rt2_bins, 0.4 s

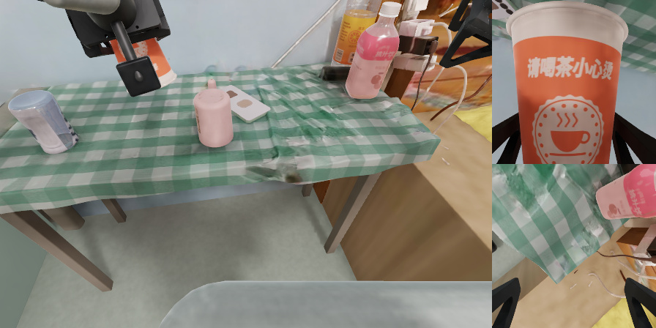R 475 -270 200, 41 14 -90, 84 -45 31, 89. L 484 246 201, 72 18 -67, -36 92 -14, 72. Base. Camera 64 60 345, 69 1 -72, 0 -100 0

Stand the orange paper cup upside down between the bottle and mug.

0 128 128 128 128 128 128 2 119 156 99 162 110 120 66 128 128 128
